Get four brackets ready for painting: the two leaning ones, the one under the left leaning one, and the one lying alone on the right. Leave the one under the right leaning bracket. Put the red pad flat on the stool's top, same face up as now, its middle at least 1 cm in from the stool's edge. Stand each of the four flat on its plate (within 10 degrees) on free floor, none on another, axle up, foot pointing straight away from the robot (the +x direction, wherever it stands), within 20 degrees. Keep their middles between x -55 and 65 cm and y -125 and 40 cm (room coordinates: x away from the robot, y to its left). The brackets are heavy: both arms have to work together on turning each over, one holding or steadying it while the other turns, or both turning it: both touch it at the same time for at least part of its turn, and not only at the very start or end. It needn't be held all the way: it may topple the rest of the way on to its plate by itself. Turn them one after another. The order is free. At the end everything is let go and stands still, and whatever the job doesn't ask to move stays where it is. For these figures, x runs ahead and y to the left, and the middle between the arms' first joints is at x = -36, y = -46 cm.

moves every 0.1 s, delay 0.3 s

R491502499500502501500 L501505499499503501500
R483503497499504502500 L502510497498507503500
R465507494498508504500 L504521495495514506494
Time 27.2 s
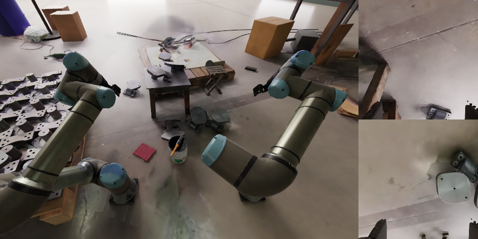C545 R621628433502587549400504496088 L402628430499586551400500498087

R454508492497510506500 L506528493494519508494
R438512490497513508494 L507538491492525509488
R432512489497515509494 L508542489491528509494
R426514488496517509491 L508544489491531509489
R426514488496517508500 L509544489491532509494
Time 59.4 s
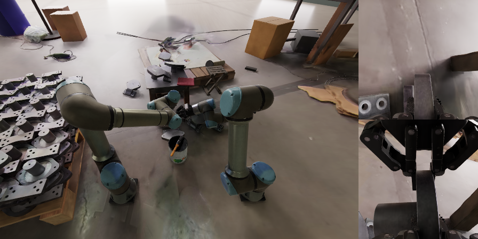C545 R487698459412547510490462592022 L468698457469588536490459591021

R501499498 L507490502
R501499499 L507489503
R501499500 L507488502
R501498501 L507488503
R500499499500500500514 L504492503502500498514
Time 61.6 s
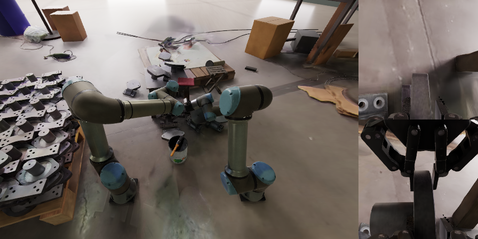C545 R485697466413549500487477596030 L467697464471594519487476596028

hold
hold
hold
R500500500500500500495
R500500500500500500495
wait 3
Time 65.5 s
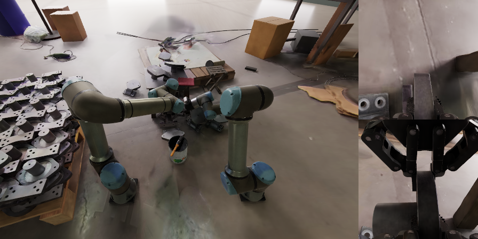C545 R485695466413549498487479597022 L467695463471594518487478597021

R500495502 L500497502
R500495502 L500497502
R500495501 L500497502
R500495501 L500497502
R500495501 L500497502
R500495501 L500497502
R495494502501502500490 L495496504500502500490
R489493503500504500490 L489495505499504500490
R479491503499507500490 L479494507498507499490
R473492502499509500490 L473494508498508499490
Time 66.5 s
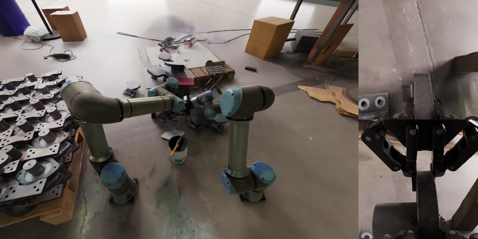C545 R485693466413549499487479597022 L467693463471594518487478597021

R465493501499511500490 L465494509498511499490
R461493500499513501490 L461494509498513500490
R457494499498514501490 L458495509498515500490
R457494499497514501490 L458496509498514500490
R457495500497514501490 L459497510497514500490
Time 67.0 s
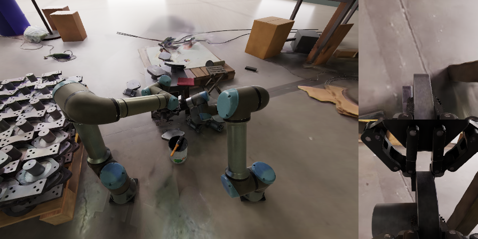C545 R475691466414550509500482598022 L456691466474595518499481598021

R456495500497514501490 L459497510497514500490
R456495500498515501490 L459497510497515500490
R456495499498514501490 L459497509498514500490
R456495500499514502490 L460497509498514500490
R456496500499514502490 L460498509499514501490
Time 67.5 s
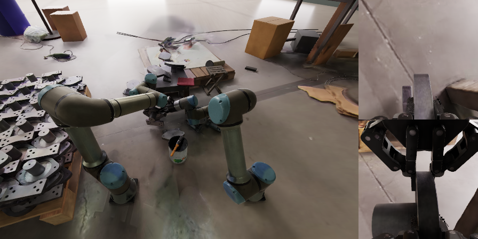C545 R455691466417550525522487597022 L437691470477596518522487597021

R455495500499515501490 L460497509499515501490
R455495500500515501490 L461497509500515500490
R455494501499515502490 L461497509499514500490
R455495500498514503490 L462498508498514501490
R455495500496514504490 L462499508496514503490
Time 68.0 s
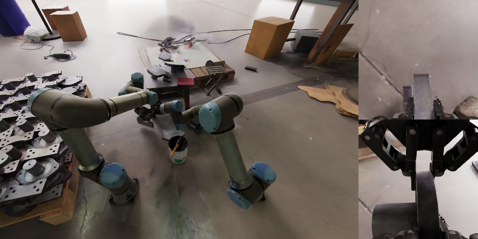C545 R435691465425551542543490590022 L418691473480596520543490590021

R455495501496515504490 L462499508495515504490
R454495501495515506490 L462500508494515504490
R454495501495515506490 L462501508494515505490
R454496501495514507490 L462502508494514505490
R455496502495515507490 L462502508495514506490
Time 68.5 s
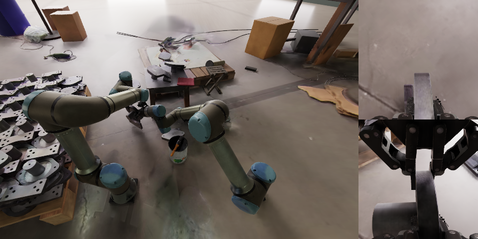C545 R415692464434551555563497578022 L400691476481596518563497578021

R454496501496514507490 L463502507495514505490
R455496502497515506490 L463503507496514505490
R459496502499513505490 L467503506497513504490
R500500500500500500490 L500500500500500500490
R500500500500500500488 L500500500500500500487
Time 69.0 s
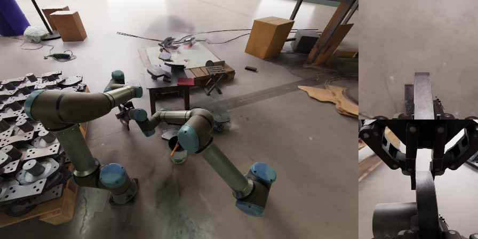C545 R394694464443551564578510561022 L382693479477596514578510562021

R499500500499500499490 L504501499500499500488
R498499500500500499490 L508500498500497499488
R498498500500500499490 L505500503500500499488
R499498500 L511499502
L511499501
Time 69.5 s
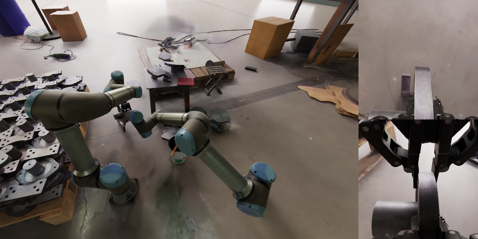C545 R392697464445552565580511559022 L382693479476596513577510563021

R499499499 L507499502
R505498498 L508499502
R504498498 L508497502
R504496497 L508497502
R502496498 L508495502
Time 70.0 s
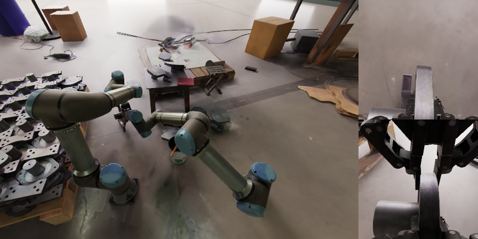C545 R391697465445552565580510559022 L383694479477596513577510563022

R501495498 L512495502
R502495498 L511495503
R499495499 L505495504
R499495499 L506495503
R499495499 L504496503
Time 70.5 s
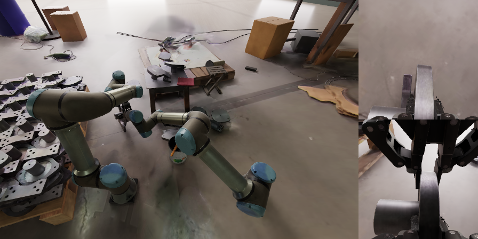C545 R392697465446553565580510559022 L384694479476596513577511563022

R499495498500500501514 L504496503501500500514
R500495498500500501509 L504497503501500499507
R500500500500500500509 L500500500500500500507
R500500500 L500500500
L496502499
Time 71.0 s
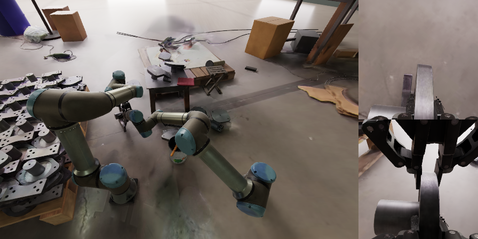C545 R393697465446553565580510559026 L384694480477596513577510563025

L498501500
hold
hold
hold
hold
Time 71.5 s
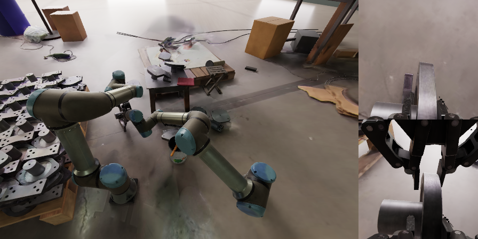C545 R392697465446553565580510559030 L384694480477596513577510563029

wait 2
R502498499499500502500 L500498501500500501500
R505496499 L502496503499500502500
R508495499498500503500 L504494505498500503500
R509494501498500503500 L506494506498500503500
R509494500498500504500 L507494506498500503500
R509494501498500504500 L507494506498500503500
R509494501498500504500 L507494506498500504500
R509494500498500504500 L507495506498500504500
R508492498 L506493505
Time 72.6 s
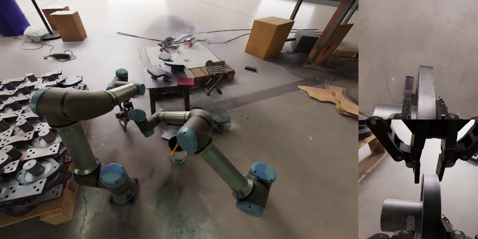C545 R396695464443552564580515559030 L386692482472596510576516563029

R507491497 L504491505
R507487494500500500505 L503486505500500500506
R509486493500500500505 L503483506500500500506
R509486493500500500512 L503484505500500500513
R508489494500500500507 L503487504501500499507
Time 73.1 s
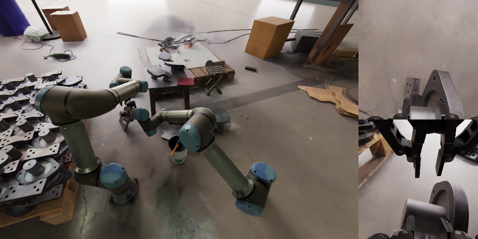C545 R399693463441552562579519558031 L388689484468595507575520563029

R504493497500500500506 L502493502501500499506
R502496499 L502496501
hold
hold
hold
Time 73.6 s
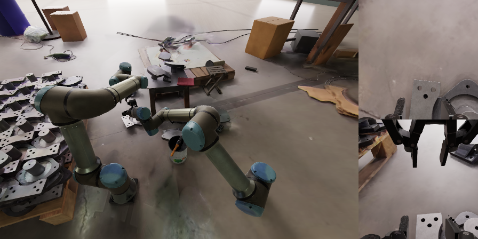C545 R402688461441552562579519558043 L388684486469595507575520563042

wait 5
R508502499496500499500 L502494496
R516504498493501497500 L504487492500501499500
R532508497486501494508 L508475482500502497500
R541511496482501492508 L511468476500503495500
R556514495475502489514 L518471461501504493494
R562515494472503487507 L523479451502504491494
R568515494471504486513 L523512449502504492492
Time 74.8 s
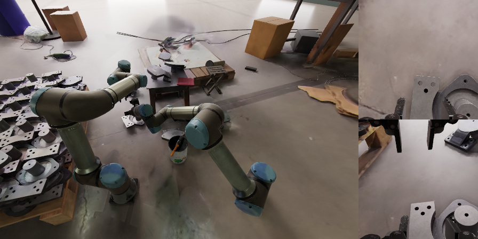C545 R409690460445561556580521555047 L391677482471595508577517562042

R567515494471504485507 L519537458502504493500
R568516494472505484513 L514562468501503495500
R567515494472505483507 L512564474501502495500
R568514493473506482513 L510567478500502496500
R567513494474506482507 L509565480501502496500
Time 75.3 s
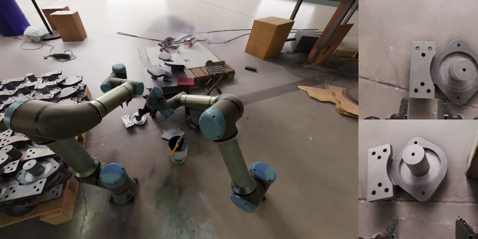C545 R435696458461587529587525543064 L399677464482598512581507558034

R567514494475506481513 L505560486500502497500
R567516494475505480507 L502554492
R555525491479504483510 L499540498
R543532490485503487500 L498530500
R523534490492502493500 L498515501
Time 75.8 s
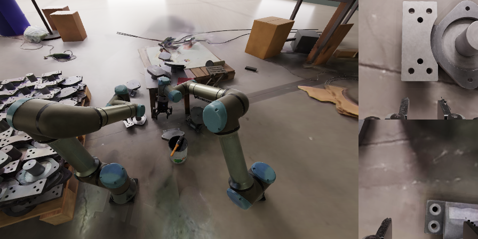C545 R469703454492599486596511524081 L404707454490598515584500555033

R512528492496501497500 L499508500
R502516495 L499502499
R500508498 L499501499
R500502500
L499501499
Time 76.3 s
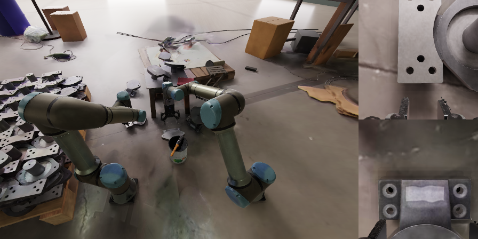C545 R484714451506595469598500520088 L404717454490598515584500555033

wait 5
L500508499
L499515499
L498524501501499500500
L497527502
L497528504
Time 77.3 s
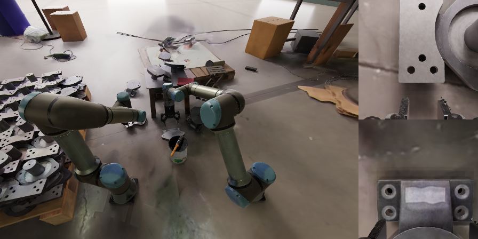C545 R484716450506595469598501520088 L403718454490599514584501555033

L496526505
L495518508
L494512509
L494504509500502500500
L493501507500504499500
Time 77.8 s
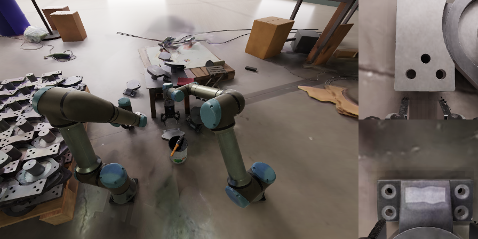C545 R484716450506595469598501520088 L402730455490598515583500555033

L490499506500508499500
L487498507501510500500
L485498509501512501500
L484498511501513500500
L483498513501514500500
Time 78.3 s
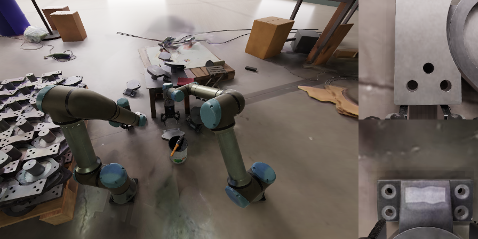C545 R484716450506595469598501520088 L398733457492599514587500550033

L484498513501514500500
L485498513501514500500
L485498514501514500500
L486498515501514500500
L486497516501514500500
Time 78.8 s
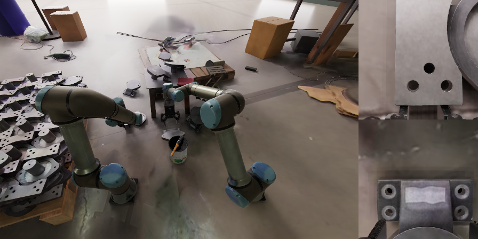C545 R484716450506595469598501520088 L391733461495599516595500530033

L487497516501514500500
L487498516501514500500
L488498517501514500500
L489498518501514500500
L490497518501514500500
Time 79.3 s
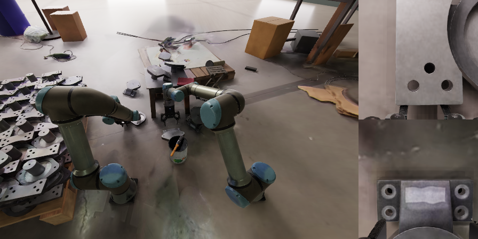C545 R484716450506595469598501520088 L385733466499599516600500509033

L490498518501514500500
L491498519501514500500
L492498520501514500500
L493498520501515500500
L493498520501515500500
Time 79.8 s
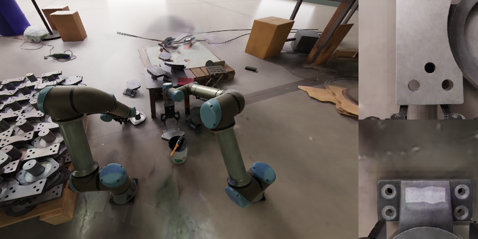C545 R484716450506595469598501520088 L380733473502599516599500487033

L494498520501514500500
L495498521500514500500
L496498521500514500500
L497498521501515500500
L500500500500500500500
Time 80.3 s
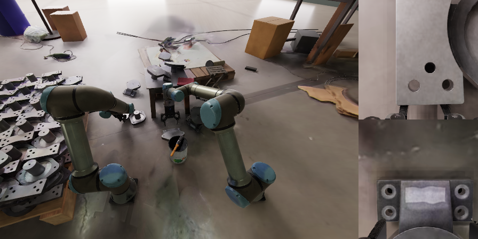C545 R484716450506595469598501520088 L376733481506599516594500465033

L500500500
L503502479499491500500
L501498496
L501498497
L501498501
